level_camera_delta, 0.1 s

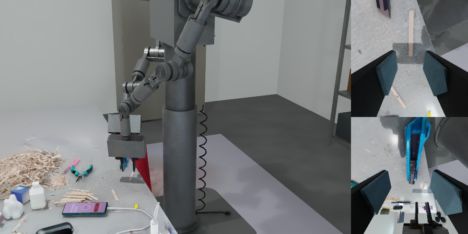R -241 804 1797, -3 91 -42, 100 1 -4, 59. L -198 812 1601, 2 98 18, 100 0 -9, 38. Base. Camera 874, 0 34 94, 100 0 0

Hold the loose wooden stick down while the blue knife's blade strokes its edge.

R503501500500501499498 L500501503500501500498 B500500500
